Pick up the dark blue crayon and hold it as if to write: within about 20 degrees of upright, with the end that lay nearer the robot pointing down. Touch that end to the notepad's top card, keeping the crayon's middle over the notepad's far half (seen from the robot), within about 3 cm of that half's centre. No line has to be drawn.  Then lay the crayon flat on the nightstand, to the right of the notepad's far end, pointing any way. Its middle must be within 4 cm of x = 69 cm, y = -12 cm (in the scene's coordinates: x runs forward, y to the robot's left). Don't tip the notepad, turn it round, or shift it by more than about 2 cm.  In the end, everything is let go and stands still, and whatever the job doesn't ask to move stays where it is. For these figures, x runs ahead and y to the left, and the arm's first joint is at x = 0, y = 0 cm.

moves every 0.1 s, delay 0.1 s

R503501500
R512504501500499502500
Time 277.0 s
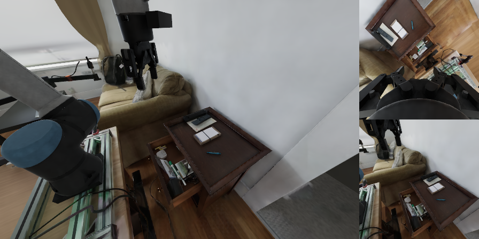C540 R474532340500600501476501403085

R527510501500499503500
R544518502500498506500
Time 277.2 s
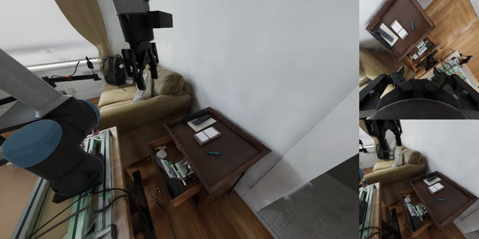C540 R476532340500600501476500403085

R562529502501497508500
R577542503501497510500
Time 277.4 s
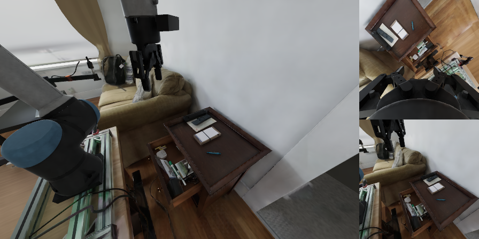C540 R480534340498600501477500403085

R590557503501496511500
R598574503502496513500
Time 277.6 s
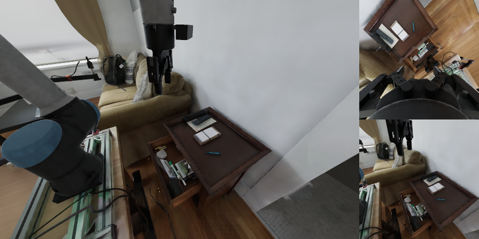C540 R491539341493600501479499402085

R577562502501497510500
R579576501502497511500
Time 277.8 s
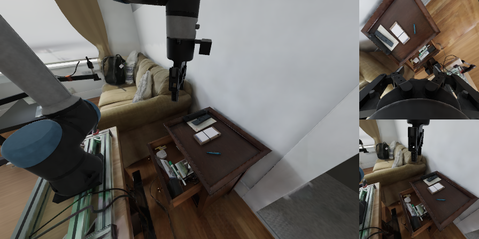C540 R500545341489599501480499402085

R579590500502497512500
R582609500502496513500
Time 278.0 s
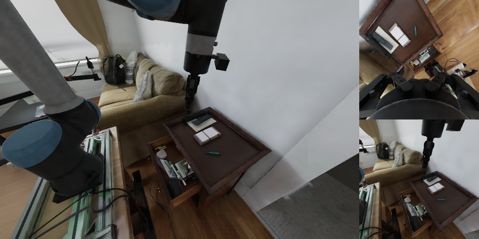C540 R512556341484599502481499402085

R564591500502497510500
R560602499502497511500
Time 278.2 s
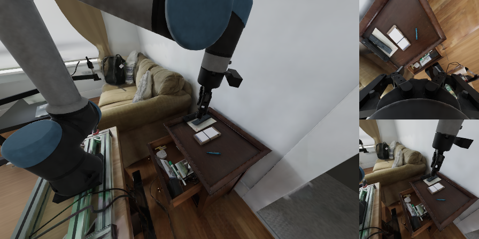C540 R522569341479598502483498401085

R554610499502497511500
R550620498503497511500
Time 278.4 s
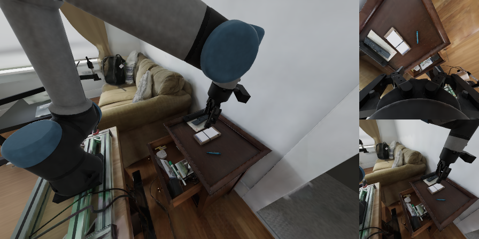C540 R527577341476597503484499401085

R537596498502497509500
R530596498502498508500
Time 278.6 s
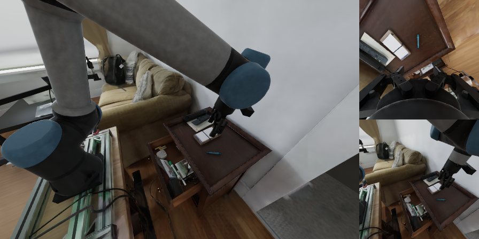C540 R535594341470595503486499401085

R523589498502498508500
R518582498502498507500
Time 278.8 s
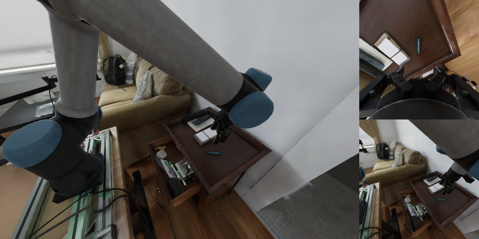C540 R538604341467594504487499401085

R512567498502498506500
R507546499501499504500
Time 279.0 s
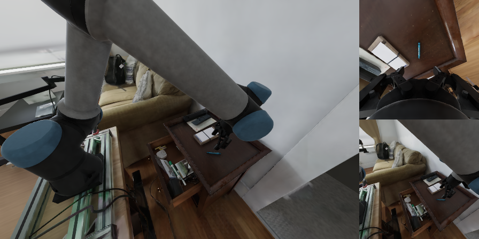C540 R540611341465594504487499401085

R503529499
R501516499
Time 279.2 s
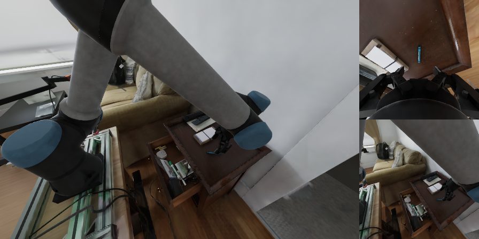C540 R541618341464593504488500401085

R500509499
R499505499
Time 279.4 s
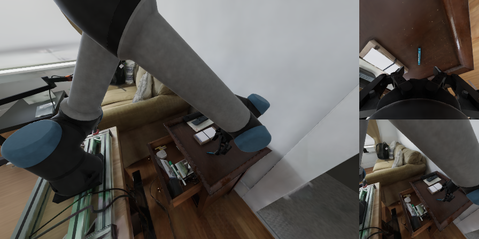C540 R541620340463593504488500401085

R499503500
R499502500
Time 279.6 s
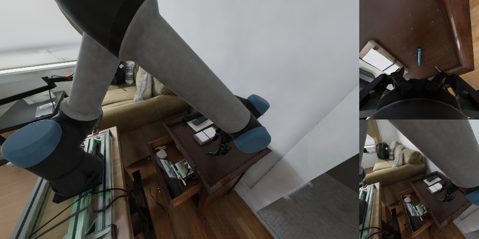C540 R541620340463593504488500401085

hold
hold
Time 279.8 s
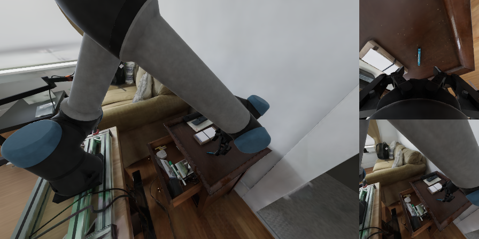C540 R541621340463593504488500401085

hold
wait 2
R502503500500500500460
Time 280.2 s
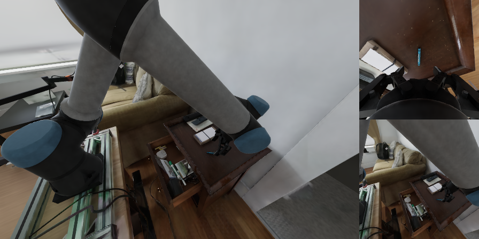C540 R541621340463593504488500401085

R503506499500500500460
R504509499500501500460
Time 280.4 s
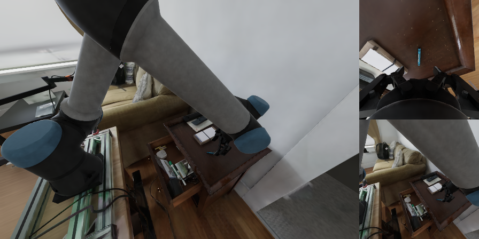C540 R541621340463593504488500401085

R504509499
R504509499500501500460
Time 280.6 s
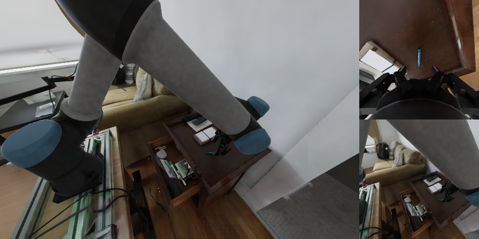C540 R541622340463593504488500401060

R503509499500501500464
R503510499500501500478
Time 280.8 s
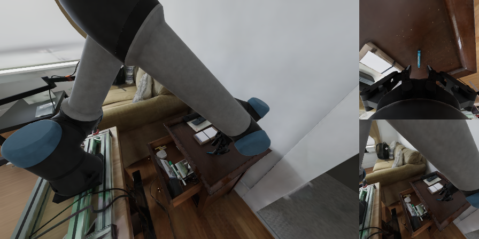C540 R542623340463593505487500401045

R502510500500501500479
R502509500500501500486
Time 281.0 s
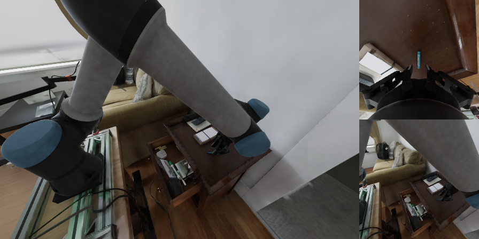C540 R542624340462593505487500401033

R502508500
R502507500
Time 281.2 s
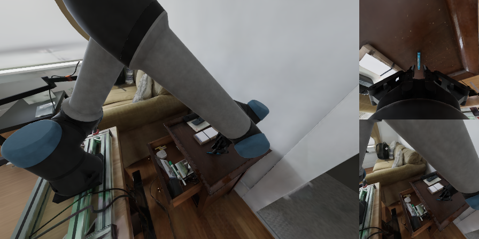C540 R542625340462593505487500401024

R501506500
R501506500
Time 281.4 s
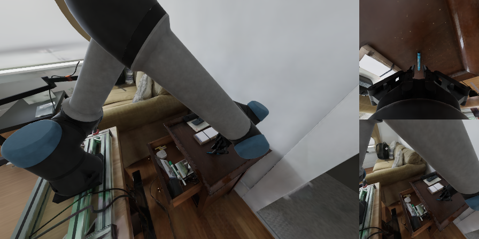C540 R542626340462592505487500401024

R501506500
R501505500
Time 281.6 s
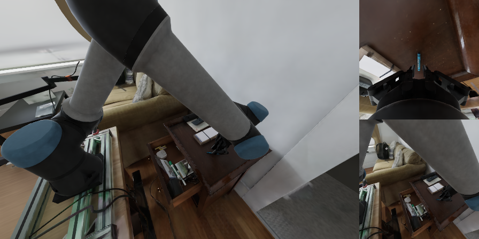C540 R542627340462593505487500401024

R501505500
R501505500
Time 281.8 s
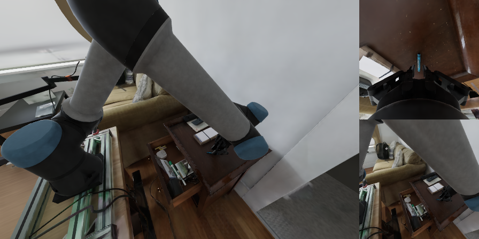C540 R542628340462592505487500401024

R501504500
R501504500
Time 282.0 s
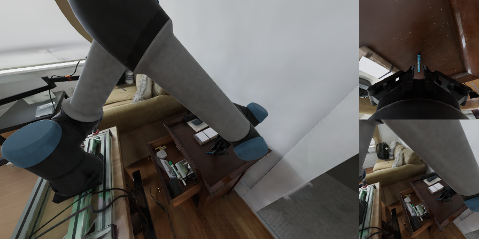C540 R542628340462592505487500401024

R501504500
R501504500
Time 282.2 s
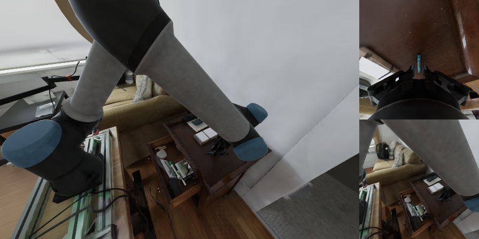C540 R542629340462592505487500401024

R501504500
R501504500
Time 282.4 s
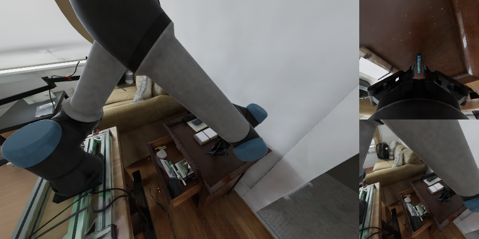C540 R542629340462592505487500401024

R501504500
R501503500
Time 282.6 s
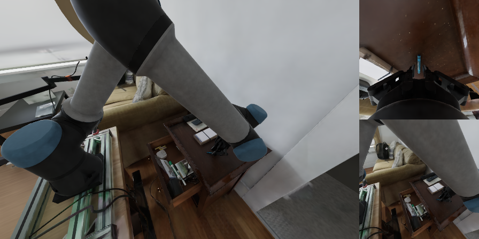C540 R542630340462592505487500401024

R500502500
R500502500
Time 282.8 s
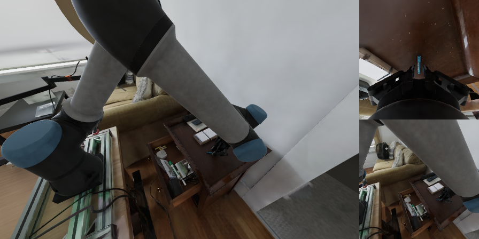C540 R542630340462592505487500401024

hold
hold
hold
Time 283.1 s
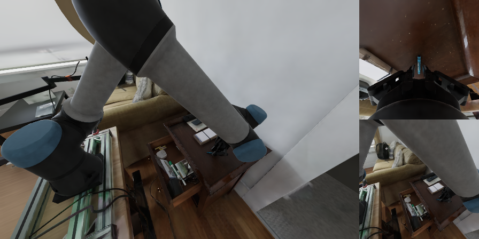C540 R543630340463593505486500401024

hold
hold
R499501500500500500476
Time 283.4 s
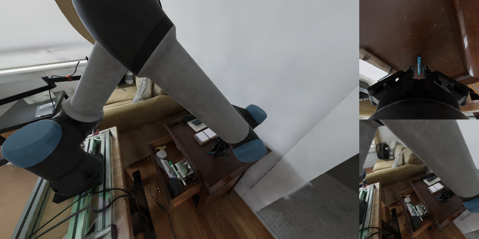C540 R543630340463593505486500401024

R499501500500500500476
R499500500500500500476
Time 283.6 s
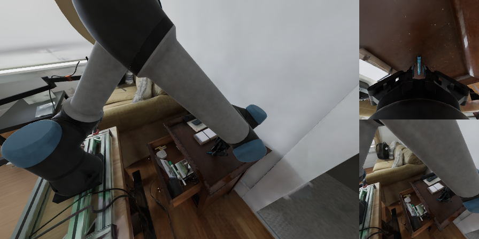C540 R543630340463593505486500401024

hold
R500500500500500500486
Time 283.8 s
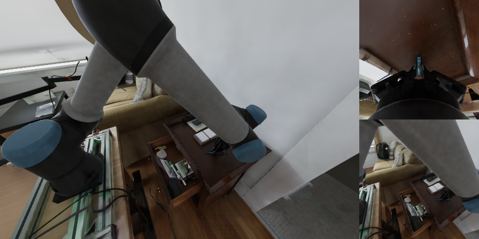C540 R543631340463593505486500401011

R500500500500499500493
R500500500500499500493
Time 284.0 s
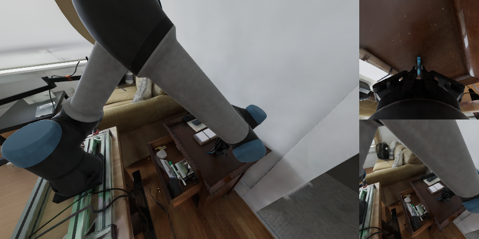C540 R543631340463593505486500401008

R500500500500500500493
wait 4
R500494500
R500489500
R500483501500500498493
R501479502500500496493
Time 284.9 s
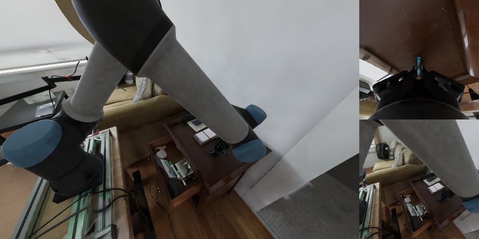C540 R542630340463593505486500401008

R501476504499499492493
R502475506499499489493
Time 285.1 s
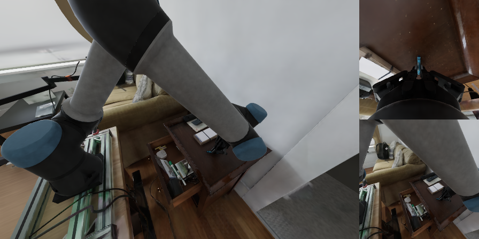C540 R542628340464593505486500401008

R502475508498499485493
R503476510497500482493
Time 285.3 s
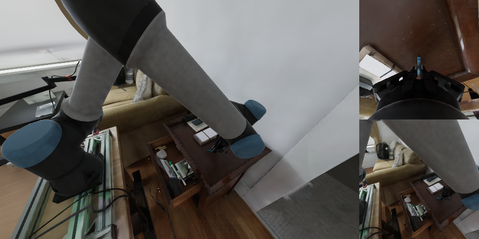C540 R542625341468595505487500401008

R503477512497500480493
R503478513497500477493
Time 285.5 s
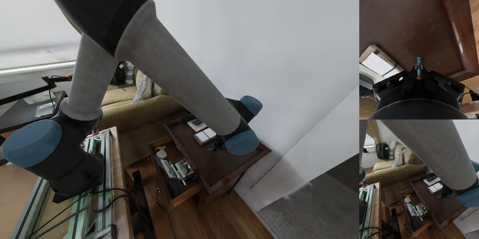C540 R542623342474596504487500401008

R503479515497500476493
R503480517497500475493
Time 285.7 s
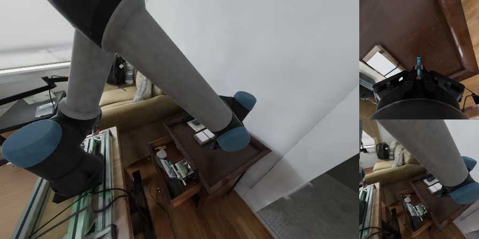C540 R543621344485599502486500401008

R503482519496500475493
R503483520496500475493
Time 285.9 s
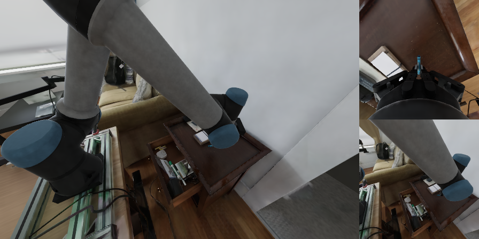C540 R543619346495600501486500401008

R503485521496500475493
R504486522497500475493
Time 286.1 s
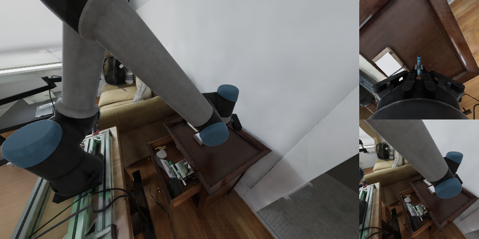C540 R543618347502600500486500401008

R503488523497500474493
R503489523497500474493
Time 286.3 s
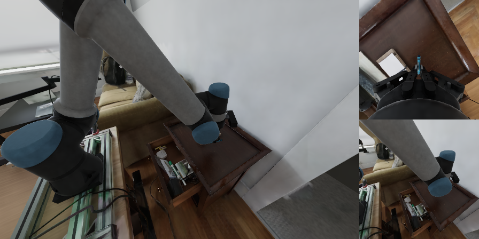C540 R544616351515599498486500401008

R503490524497500474493
R503491524496500474493
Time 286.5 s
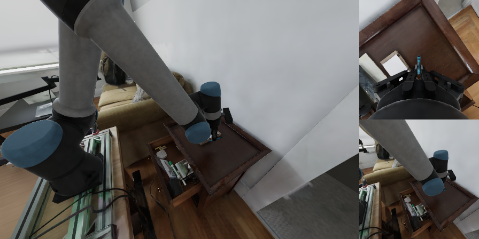C540 R544615353526597497486500401008

R502494524496500475493
R502496524496500475493
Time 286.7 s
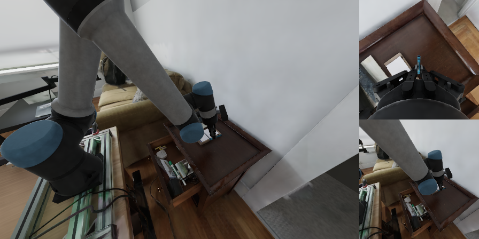C540 R545614356536593495486500401008

R502497523497500475493
R501498523497499475493
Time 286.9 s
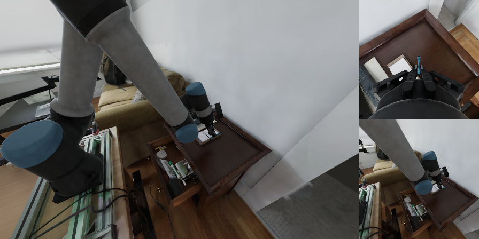C540 R545614359545589494486500401008

R501498523497499475493
R501499523497500476493
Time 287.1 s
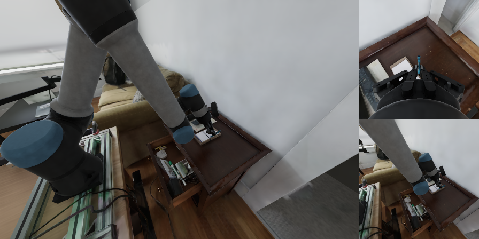C540 R545614362554584493487500401008

R500499518497500481493
R500499517497500482493
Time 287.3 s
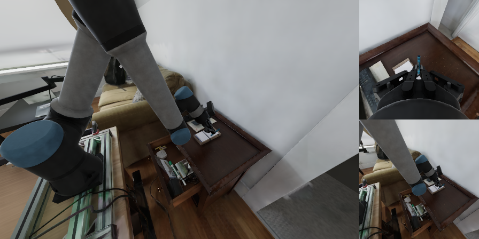C540 R545614364562578492487500401008

R500500516498500484493
R500500515498500485493
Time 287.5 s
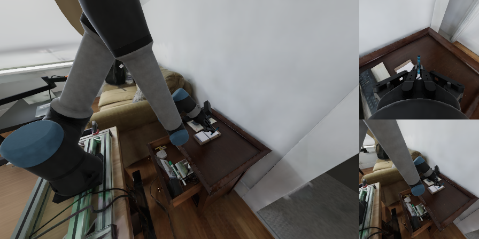C540 R545614366567573491487500401008

R501500515498500486493
R502500515498500487493
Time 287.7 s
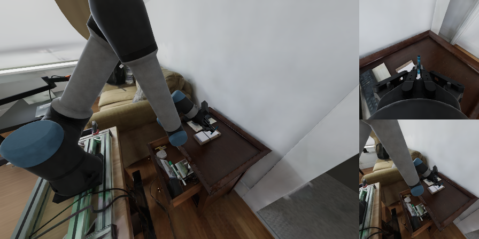C540 R545614367571570490487500401008

R502499514498500488493
R502499513499500489493
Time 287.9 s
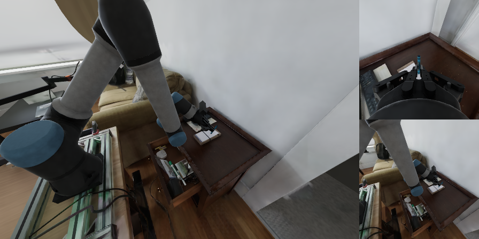C540 R545615369575565490487500401008

R502499512499500491493
R502499511499500493493
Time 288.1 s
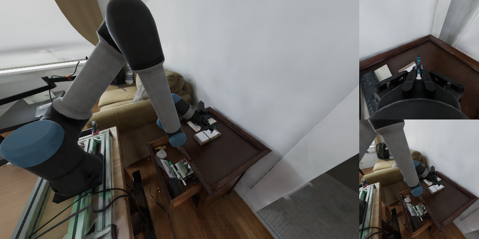C540 R545615370578562489486500401008

R502499510499500494493
R502500510499500495493
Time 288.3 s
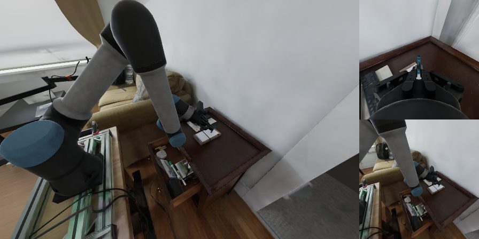C540 R545615372579560489486500401008

R502499509499500495493
R502499508500500496493
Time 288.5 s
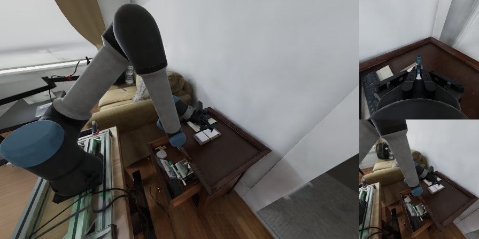C540 R545615373580558489486500401008

R502499507500500497493
R502499507
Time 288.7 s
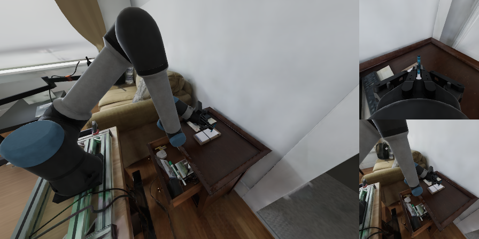C540 R545615373581557489486500401008

R502499506
R502499506500500498493
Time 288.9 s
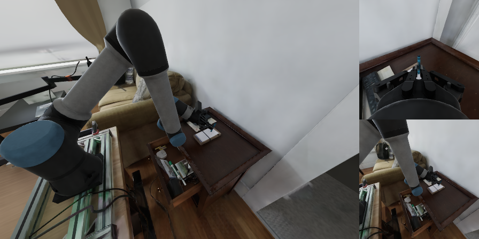C540 R545615374582557489486500401008

R501499506
R501499506
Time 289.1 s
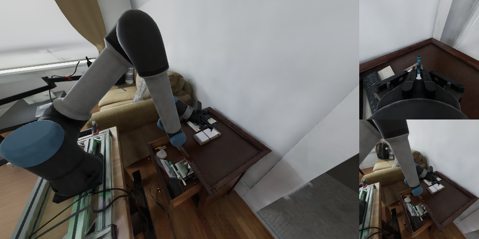C540 R545615374582556489486500401008

R501499506
R502499506
